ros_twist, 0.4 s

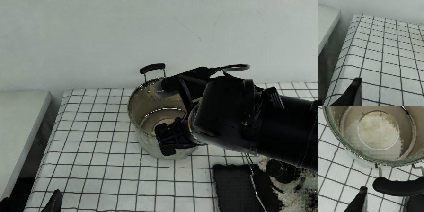R 284 -23 211, 54 3 -84, 26 -95 14, 99. L 177 294 143, 95 0 -30, 6 -98 17, 100. Camera 17 34 572, 68 3 -73, 0 -100 -4

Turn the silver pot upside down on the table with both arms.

right_twist: {linear: {x: 0.012, y: 0.004, z: -0.062}, angular: {x: -0.04, y: 0.06, z: -0.08}}
right_gripper: {position: 0.100}
left_twist: {linear: {x: 0.000, y: 0.000, z: 0.000}, angular: {x: 0.00, y: 0.00, z: 0.00}}
left_gripper: {position: 0.100}
